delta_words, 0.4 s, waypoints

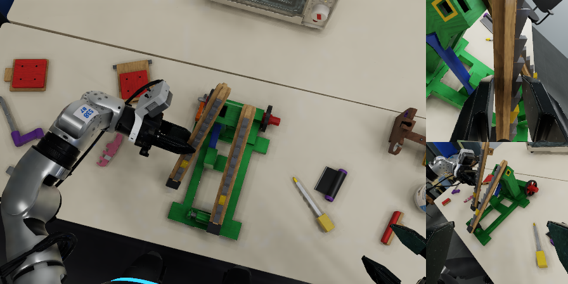R 241 590 7, -67 25 69, 71 46 53, 81. L -40 693 182, 91 29 -28, -5 -61 -79, 24. Camera 808, 0 97 26, 100 0 0

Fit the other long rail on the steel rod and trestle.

R left 1 cw 1 open 1 L right 22 up 8 near 13 tipnear 16 ccw 2 tipright 9 close 24
